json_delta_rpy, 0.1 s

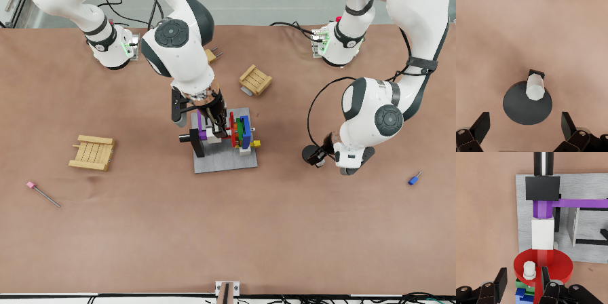R 495 1 242, 12 23 -97, -98 -11 -15, 46. L 522 341 94, -13 -12 -98, 65 -76 0, 89. Camera 827 30 932, -34 -2 -94, 0 100 -2

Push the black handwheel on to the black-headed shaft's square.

{"right": {"position": {"x": 0.6, "y": -14.5, "z": -0.4}, "rotation": {"roll": 0.9, "pitch": 0.6, "yaw": 0.2}}, "left": {"grip": 0.99}}
